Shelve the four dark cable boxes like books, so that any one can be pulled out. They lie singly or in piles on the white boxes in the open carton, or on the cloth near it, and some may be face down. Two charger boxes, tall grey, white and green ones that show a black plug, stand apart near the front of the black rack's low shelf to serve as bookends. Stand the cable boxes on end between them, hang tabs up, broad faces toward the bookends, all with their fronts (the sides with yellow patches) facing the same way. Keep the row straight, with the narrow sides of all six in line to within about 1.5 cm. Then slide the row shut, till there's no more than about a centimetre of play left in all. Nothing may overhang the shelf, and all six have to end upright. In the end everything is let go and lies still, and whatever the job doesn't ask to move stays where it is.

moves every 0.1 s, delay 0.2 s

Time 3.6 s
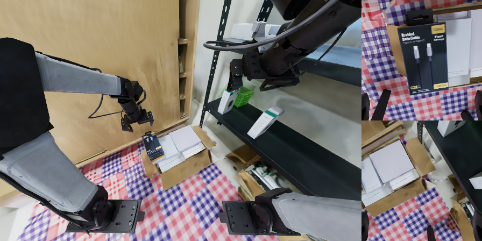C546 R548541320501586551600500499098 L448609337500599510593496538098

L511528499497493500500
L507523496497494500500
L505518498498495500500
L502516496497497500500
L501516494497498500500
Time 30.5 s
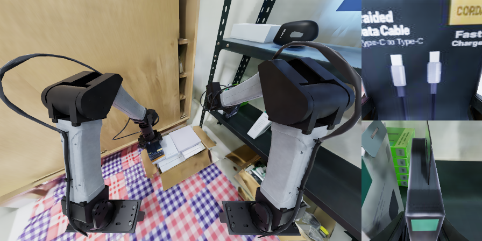C546 R578591371583531547549498413029 L454644334499600501589500545083

R493497496 L500493497
R485495493 L500479499
R480492491503501500500 L500465500
R468487487505501500500 L508462507504503496490
R463482484507501500500 L517462520511507492490
R472477492511502501500 L517472519510506492490
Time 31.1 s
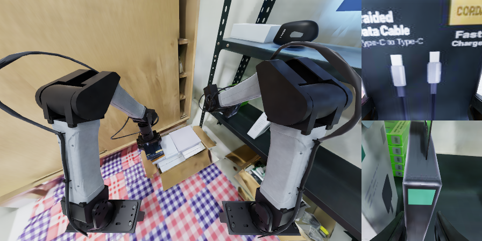C546 R573596365583534544550489414029 L453637331498600497590503544083

R477472499512499506527 L522477517509510490490
R480472499509495510527 L528480516509512487490
R477473498505489514512 L534477519512515484490
R475477497500485517500 L538474519513517482490
R476485496496482517500 L539474516512518482490
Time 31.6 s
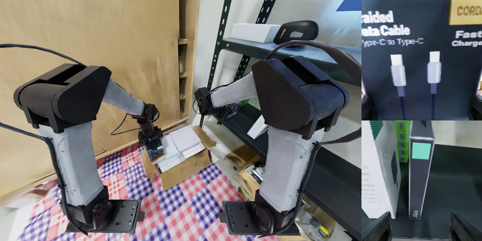C546 R565592362579538548554495416055 L460633335508600505594491533083

R475490497493479516500 L540475513511518482490
R474493496492478516500 L541475512511518482490
R474492496493477516500 L542473513512518482490
R474491495493477517500 L542471514512518482490
R474490494494476517500 L543470514513519481490
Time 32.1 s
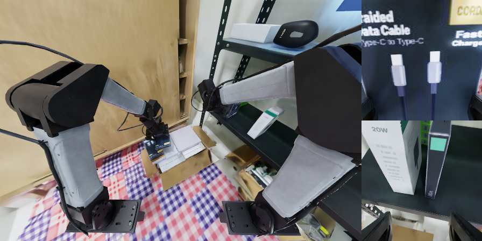C546 R556590360555558560573502432055 L474628340529595514595469508083

R476490493494477517500 L544468516513519480490
R477491491493477517500 L545467517513519480490
R476492490493477517500 L545467517513519480490
R475492489494477518500 L545469517513519480490
R475492489494477518500 L543472513512519481490
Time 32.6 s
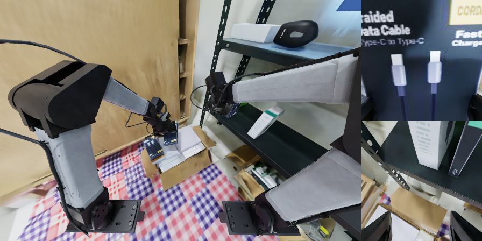C546 R550589358528572564585512449055 L486622344548586518588454486083

R474491488494476518500 L542476511511519482490
R474491488495476518500 L541478508511519482490
R473488489496475518500 L541478508511520482490
R473487488497475518500 L541477507511520481490
R473486488498475518500 L542475508511520481490
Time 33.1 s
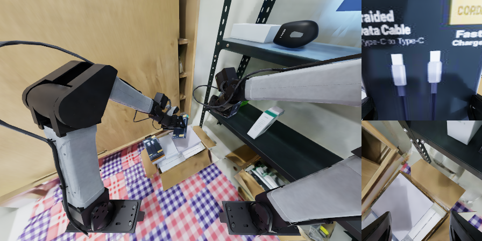C546 R542591353494582557592527470055 L501615349568571517570442459083

R473483488499475519500 L542474506511520481490
R474481488499475519500 L542474506511520481490
R476480490500477518500 L537476504510518482490
R477479494501479517500 L531478503509516484490
R480481500503484514500 L523482501506513487490
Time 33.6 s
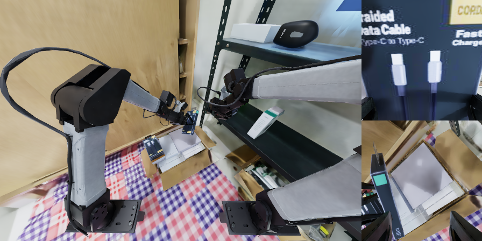C546 R537592347467583545590542488055 L514610352582557511551439440083

R483485502503488511500 L517484500505511490490
R488492501502492507500 L510495497501507494490
R492496502501495504500 L506503496499505496490
R494499501500497502500 L504509495497504498490
R495500501 L503510494497503498490
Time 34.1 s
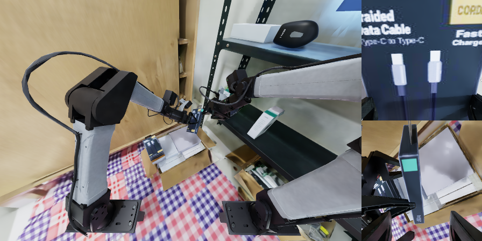C546 R532591345454580539586551497055 L518610352586551506542438434083

R495500501500498502500 L502507494497503498490
R496500500 L502506494497502498490
R496501500500498501500 L502507494497502499490
R495501499 L501509493496502499490
R495502499 L501509493496502499490
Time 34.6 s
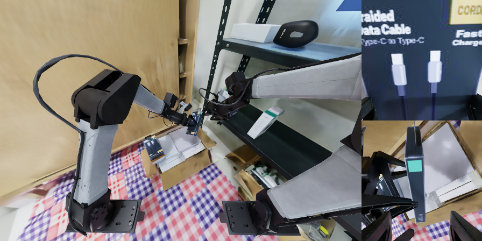C546 R532593345454581537586551496055 L518613351585552504542437435083

R496503499500498501500 L500510493496502499490
R497502498 L500508493496502499490
R497501499 L500505494497502499490
R497499499 L501503494498502499490
R497499499 L501502495498502499490
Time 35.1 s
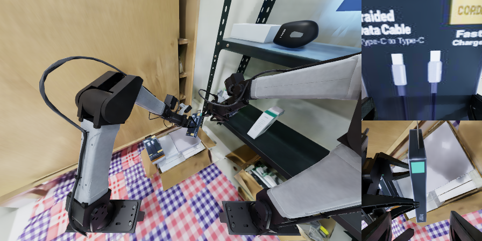C546 R532594345454581536586550496055 L518616350585553503543436437083

R496499499 L501502495498502499490
R496499499 L501502496
R497499499 L501501496
R497499499 L501501496
R497499499 L501501496
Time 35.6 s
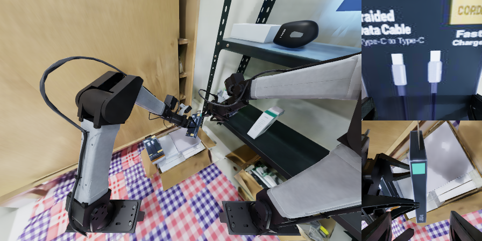C546 R532595345454581536586550496055 L518617350584554502543435437083

R497499499 L502501496
R497499499 L501501496
R497499499 L501501496
R497498499 L502501496
R497498500 L502501497
R497498500 L502501497
R497498500 L502501497
R497498500 L502501497
R497498500 L502500497
R498498500 L502500497
R498498500 L502499497
R499499500 L502498497
L502499497
L502499498
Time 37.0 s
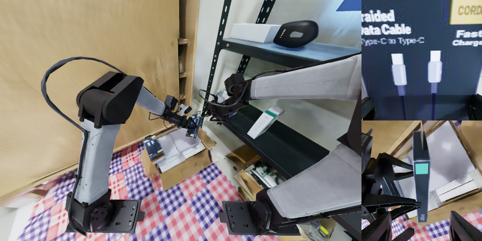C546 R532594345453581536586551497055 L518617350584554502543435437083

L502499498
L502499498
L502498498
R495507503 L502498498
R490516507500499501500 L502498498
R484527508498498502500 L502498498
R481533507496498502500 L502498498
R482531506496498503500 L502498498
R483527506497499503500 L502498498
R487521504497500502500 L501498498
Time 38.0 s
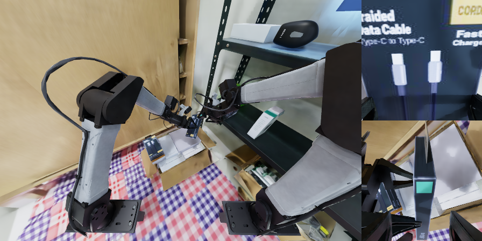C546 R527603350451579536585553501055 L518617350584554502543435437083

R488517502497500502500 L501498499
R492510501
R495505500
R497502499
R497501499
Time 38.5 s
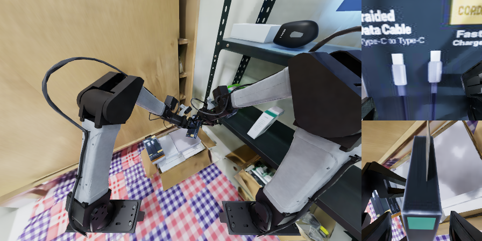C546 R523609351449579534584554502055 L518617349585553501541434437083

R498501499498501500460
R498501499498501500460
R498501499499501500466
R496500499499500501481
R497500499499499501486
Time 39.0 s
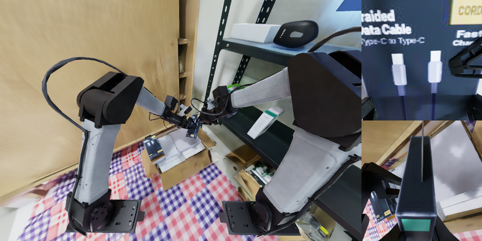C546 R524610351449579534584554500014 L518617349585553501542434437083

R496500499500499501486
R496500499500499501486
R496500499 L500499501500500499517
R496500499 L500499501500500499517
R496500499 L500499501500500499512
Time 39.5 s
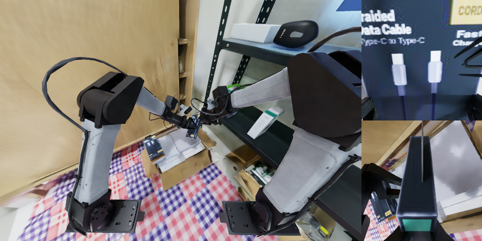C546 R524610351449579535584554499014 L518617349585553500541434437086

R497500499
R497500499 L499501502
R497500499 L499501502
R498500499 L492497502
R498500499 L485493502
R498500499 L475485501
R498500499 L465477503
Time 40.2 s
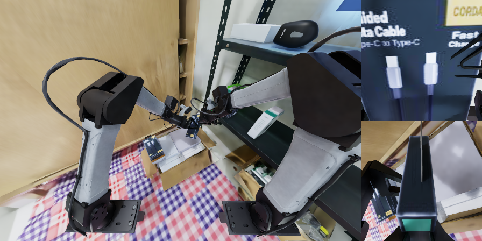C546 R523610351449579534584555500014 L517617347585552497540432438098

R500498500500502498490 L463475506502495502500
R503495500501505496490 L467476506503492505500
R507490501503510492490 L472485502499488509500
R512484503505514489490 L472494501496485512500
R516473507509518487490 L469500503494482514500
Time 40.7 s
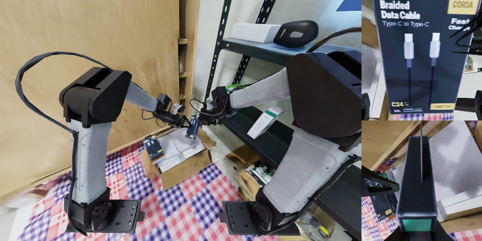C546 R523611350451581533585552498014 L507613347583555500545432442098

R519467509511521485490 L466501504493480515500
R523469509511524484490 L465501504492478516500
R526472508511526483490 L465501504492478516500
R530475506510528483490 L464501503493478516500
R532474505510528483490 L462502502493478516500
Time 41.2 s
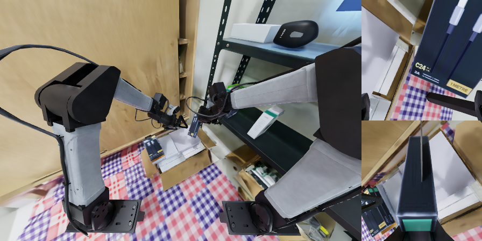C546 R525603350471583548591539487014 L499615346573568507565435460098

R534473503511528483490 L460502501493477516500
R534471502512528482490 L459502501493477516500
R534469501513528482490 L459503501493477517500
R533467501514528482490 L459504500494477517500
R533463501516528483490 L459504499494477517500
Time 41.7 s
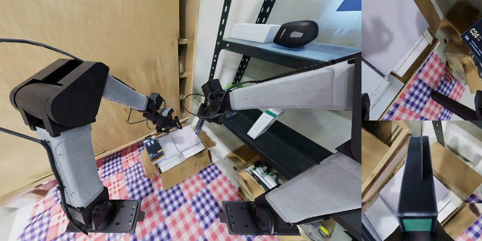C546 R532598350502581559591522466014 L488618344557581512582445483098

R532459501517528483490 L458504498494477517500
R531456502519528483490 L458504499494477517500
R530453504520527483490 L458503498495477517500
R530452505521527483490 L458503497495477517500
R530455504521527483490 L459502497495477517500
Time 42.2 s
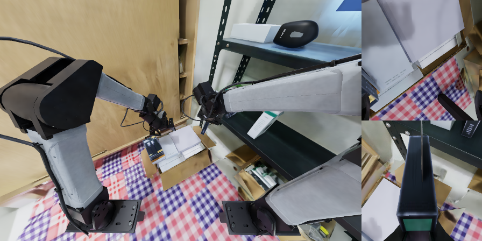C546 R540593347534571561584507446014 L477622342539591513591460507098

R530459504521527483490 L459501497495477518500
R530463503521526482490 L460501497495477518500
R531463504522525482490 L460500498496477518500
R530462504523524482490 L460500500497477518500
R528462505523521483490 L463501502498478516500
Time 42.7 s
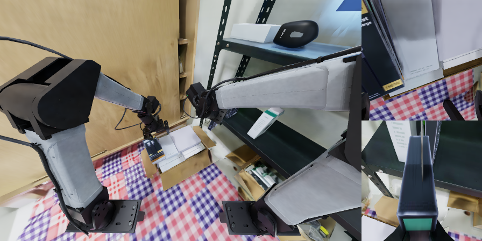C546 R549586346562554557568500427014 L467625338520598509593478530098

R526463506522519484490 L466503503498480515500
R522466507519515487490 L472505504499484512500
R518470508517511490490 L477508503499488511500
R516479506513508492490 L480511499498492509500
R515486504508507493490 L482511497498494508500
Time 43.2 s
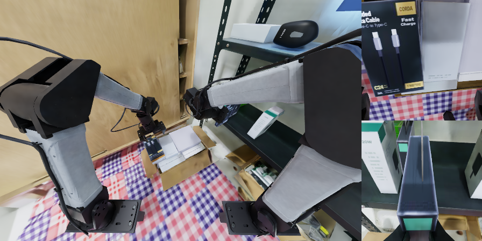C546 R555581346578536552555502416014 L460627337506600506588492547098

R513492503505505493490 L483510496498495507500
R512494502504505494490 L484509494497495507500
R512494501503504494490 L484509493497495506500
R513495500502504494490 L484509493497496506500
R513497500502504494490 L484509492497496506500
